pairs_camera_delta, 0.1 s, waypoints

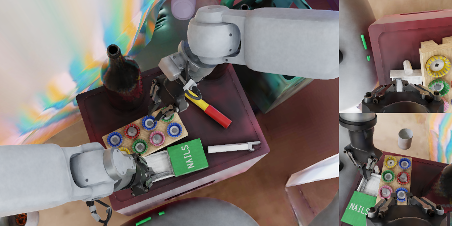R -40 11 980, -41 52 75, -59 -78 22, 16. L -39 152 1029, 34 16 93, -27 -93 26, 9. Camera 1389, 0 -27 -96

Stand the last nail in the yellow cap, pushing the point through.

R: position x=+1 y=-1 z=+1 rotation rx=+0.1 ry=+0.1 rz=+0.1 | L: position x=+1 y=+0 z=-1 rotation rx=-0.2 ry=+0.3 rz=+0.5 grip=-9
